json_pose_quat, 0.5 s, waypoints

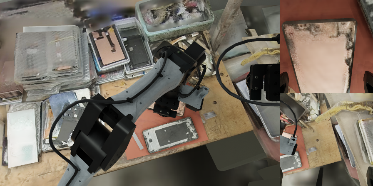R 272 -280 302, 48 -2 -88, -2 -100 1, 98. L 333 -88 26, -1 1 -100, -95 30 1, 90. Camera 50 8 800, 38 -1 -93, -4 -100 0
{"right": {"position": [0.272, -0.280, 0.302], "rotation": [0.006, 0.969, -0.006, 0.248], "gripper": 0.098}, "left": {"position": [0.333, -0.088, 0.026], "rotation": [0.001, -0.593, 0.805, 0.006], "gripper": 0.090}}

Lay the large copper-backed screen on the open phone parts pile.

{"left": {"position": [0.335, -0.087, 0.007], "rotation": [0.001, -0.606, 0.795, 0.006], "gripper": 0.089}}
